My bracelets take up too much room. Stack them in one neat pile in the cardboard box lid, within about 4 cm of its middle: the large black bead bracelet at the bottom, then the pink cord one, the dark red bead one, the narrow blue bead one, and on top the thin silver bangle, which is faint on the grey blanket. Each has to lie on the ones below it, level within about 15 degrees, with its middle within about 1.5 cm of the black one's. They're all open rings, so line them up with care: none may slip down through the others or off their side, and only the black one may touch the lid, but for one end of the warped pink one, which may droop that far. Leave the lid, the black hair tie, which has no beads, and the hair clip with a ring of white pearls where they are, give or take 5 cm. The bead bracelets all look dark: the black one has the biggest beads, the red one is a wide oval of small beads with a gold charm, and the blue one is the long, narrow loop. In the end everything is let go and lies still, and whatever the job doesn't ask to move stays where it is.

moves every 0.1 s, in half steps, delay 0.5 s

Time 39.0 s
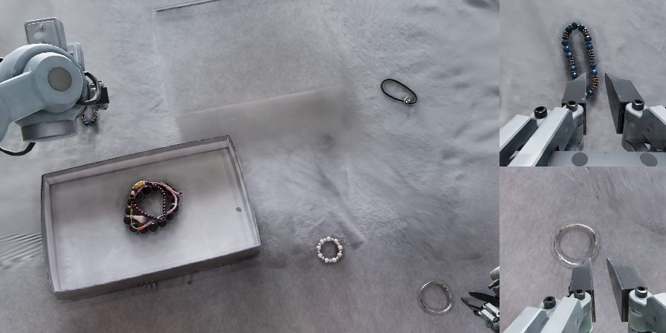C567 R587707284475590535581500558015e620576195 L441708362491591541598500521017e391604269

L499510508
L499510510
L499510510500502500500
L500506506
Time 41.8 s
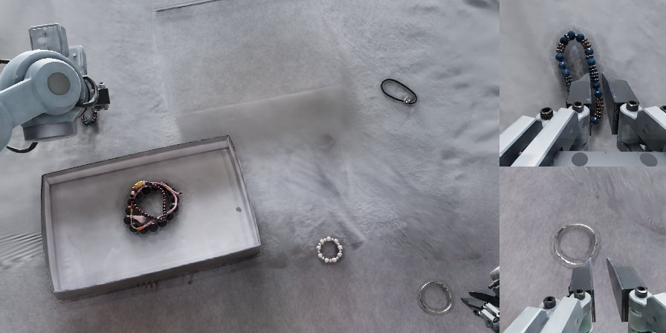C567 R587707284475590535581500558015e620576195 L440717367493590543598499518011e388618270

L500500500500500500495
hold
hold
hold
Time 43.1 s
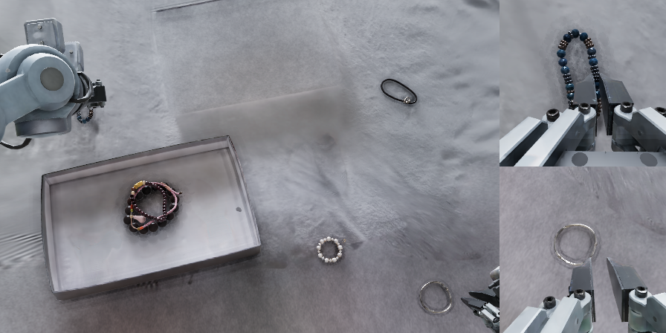C567 R587707284475590535581500558015e620576195 L440713366495591542599499514006e387616268

L570482387496548500495
L568484391498548498495
L565488401498542498495e504446472
L554494410498538500495e515438481
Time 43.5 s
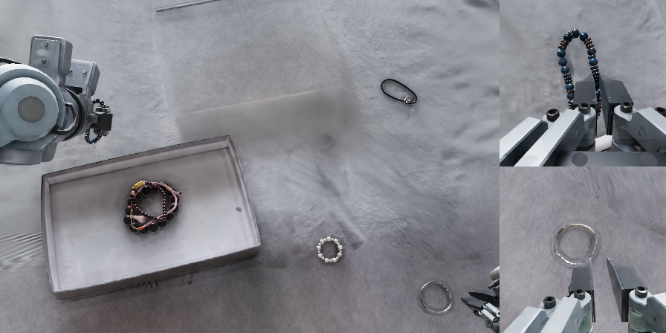C567 R587707284475590535581500558015e620576195 L451704350508591540599498485006e380612259

L534506439500528500495
L519518461498520500495
L511514481498510500495e510484503
L503506492e510480503
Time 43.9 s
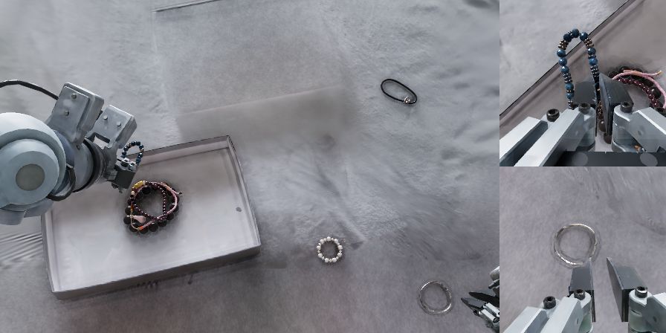C567 R587707284475590535581500558015e620576195 L467700328522591534588496452006e378606251

hold
hold
hold
hold
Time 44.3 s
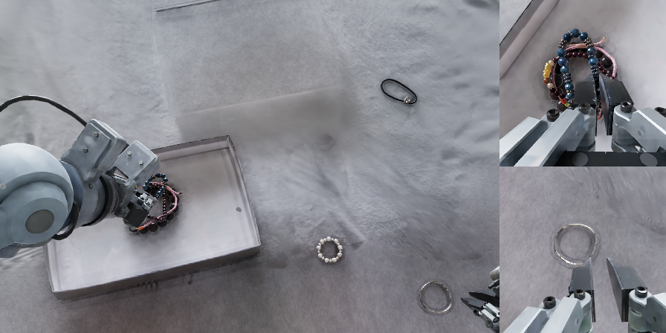C567 R587707284475590535581500558015e620576195 L473701317529592528577495437006e379600250

L502504500
L502510500
L500516500e521470509
L500516500e529458510
L492512503
L494512502
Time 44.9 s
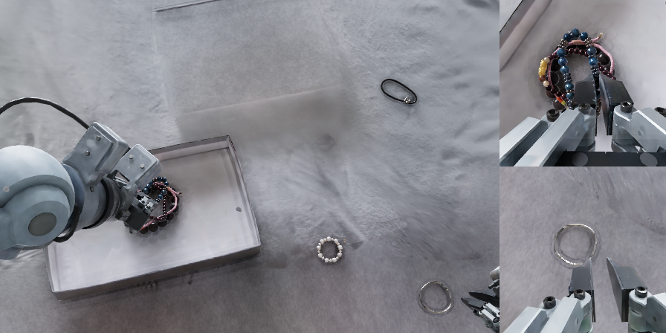C567 R587707284475590535581500558015e620576195 L474702316528592528577495436006e381598250

L498510502e525466506
L498508500e535456508
L492504503500500502514
L494504500500500502509
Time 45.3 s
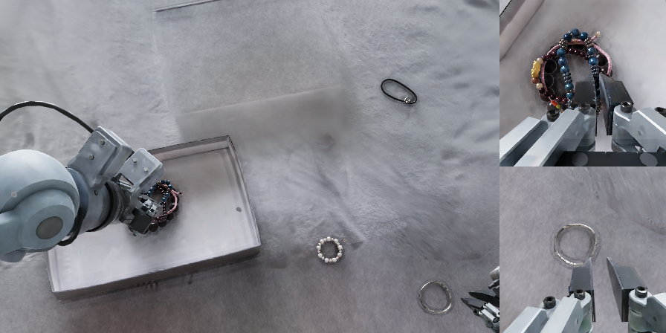C567 R587707284475590535581500558015e620576195 L474705316529592527577495436006e384593252

L496502500500500502506
hold
hold
hold
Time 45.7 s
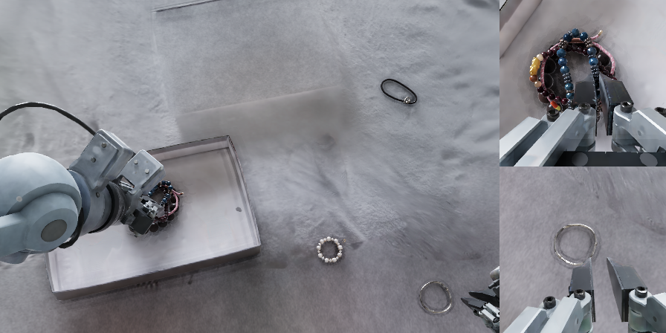C567 R587707284475590535581500558015e620576195 L474706316529592528577495436006e388588253

hold
hold
hold
hold
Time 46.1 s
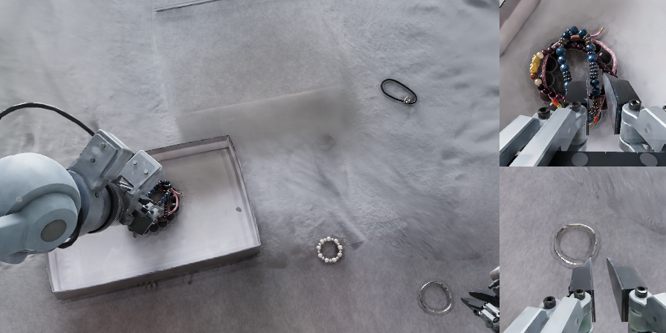C567 R587707284475590535581500558015e620576195 L474706316529592528577495436014e388587252

L500478500
L498458500
L475446482506500498500e489462431
L449444462508498495500e470468392
L417468436506498498500
L405482427508500497500
L416494424506498496500e444552338
L429496433506498494500e496498354
L436498448
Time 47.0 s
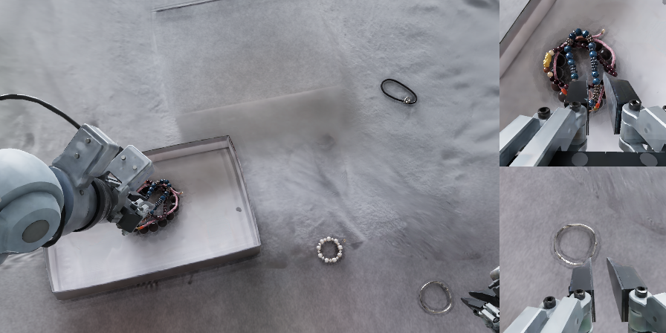C567 R587707284475590535581500558015e620576195 L470698314529591530577497436014e385584242

L451498459502498498500
L476498480e533454464
L493502492e522466494
L502504494
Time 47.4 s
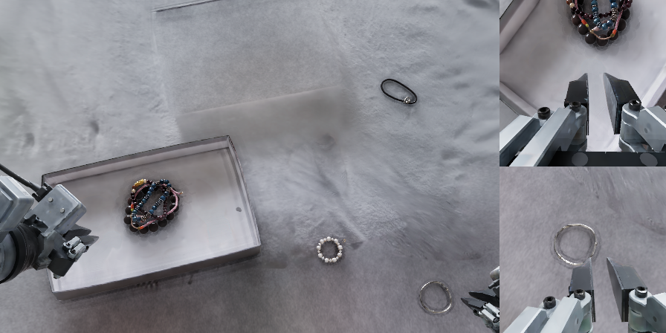C567 R587707284475590535581500558015e620576195 L451694300530589534576499436014e374591213

L506500498
L504500498
L504500498
hold
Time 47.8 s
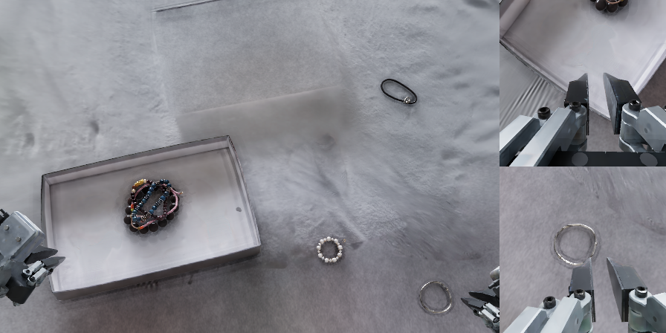C567 R587707284475590535581500558015e620576195 L443694295530588537577500436014e378584198

hold
hold
R496504504
R495508508500504500500
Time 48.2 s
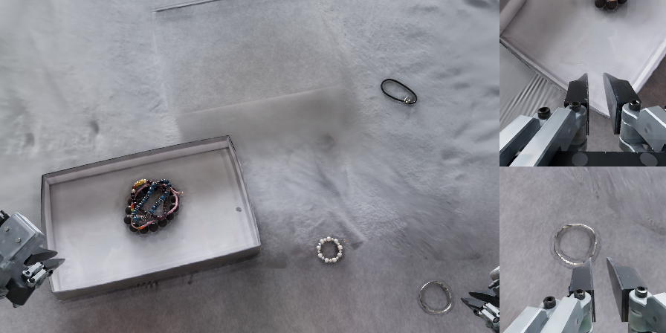C567 R587707284475590535581500558015e621576195 L443694294530588536577500436014e379583198

R495510508498506500500
R494506504
R492506507500502502500
R495508508500504502500
R495510508
R495510508500504500500
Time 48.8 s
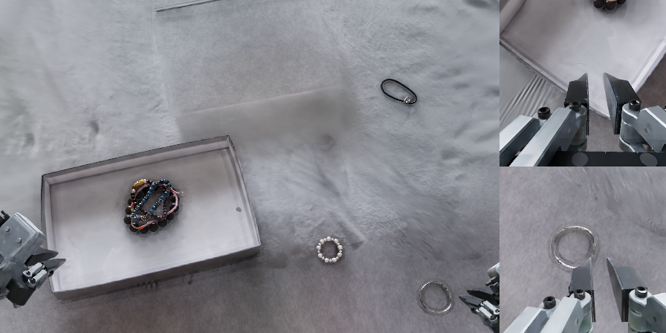C567 R587708285475590535582500557015e622577196 L443694294530588536577500436014e379583198

R495510508500506500500
R492508507
R492510505498502500500
R492512505
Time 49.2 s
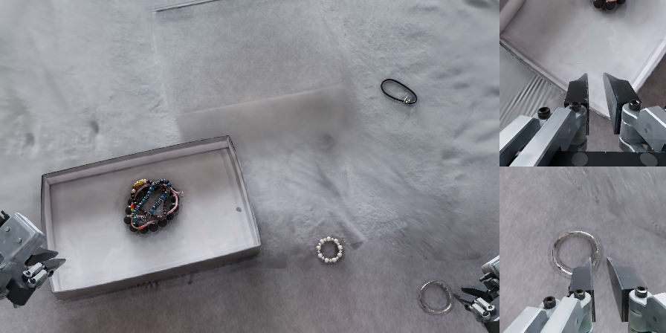C567 R586710287475590535583502555015e624579198 L443694294530588536577500436014e379583198

R494508504500502502500e503500516
R496508504e501498516
R500512504500502500500
R498508504
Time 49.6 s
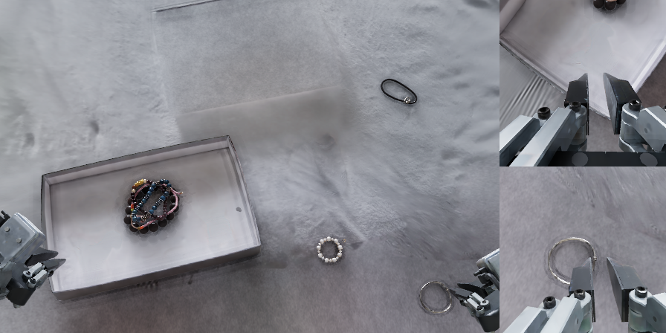C567 R585712288476590536585501552015e626582200 L443694294530588536577500436014e379583198

R498506502
R500504502
R500506502
R502506500
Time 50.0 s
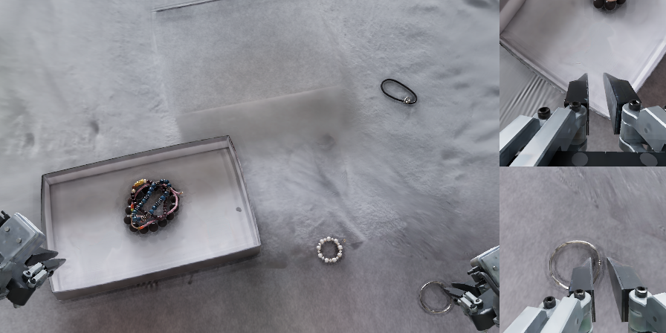C567 R584714289476590536586502551015e628583202 L443694294530588536577500436014e379583198

R500506500
R500506500
R500506500
R502506502
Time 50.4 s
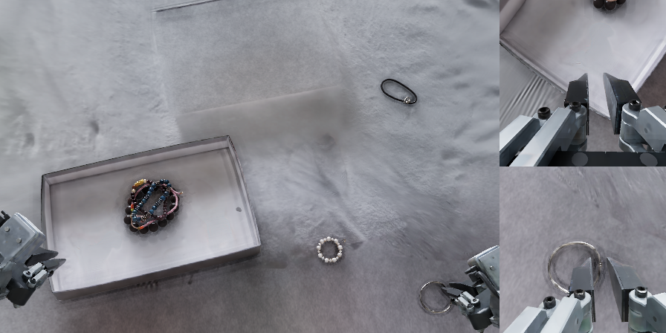C567 R584716289476590536586503551015e629584203 L443694294530588536577500436014e379583198

R500500500
R500500500
hold
hold
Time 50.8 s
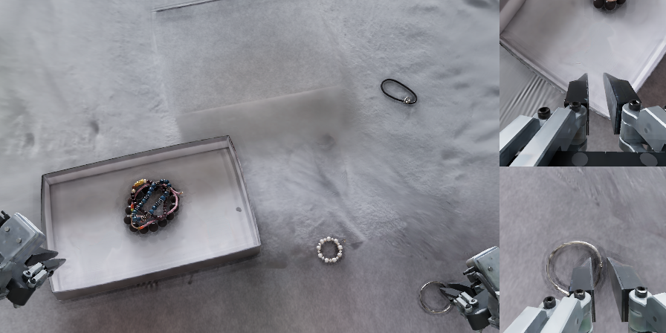C567 R584717289476590536586503551015e629585204 L443694294530588536577500436014e379583198

R500502498500500500495
R500504498500500500495
R500504500500500500495
hold
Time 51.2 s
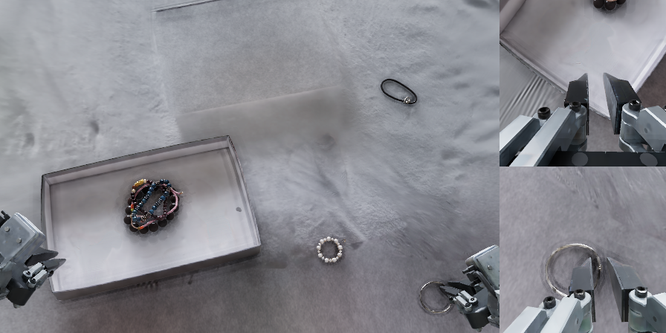C567 R584717290476590536586502551015e629586204 L443694294530588536577500436014e379583198

R502504498500500500495
R502502498500500500495
hold
hold
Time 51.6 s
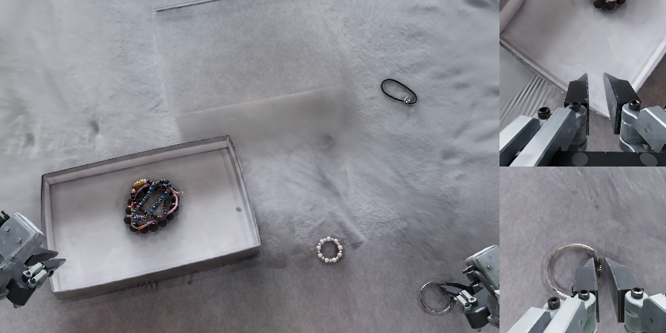C567 R583717290476590536586503551010e630586204 L443694294530588536577500436014e379583198

hold
hold
hold
hold
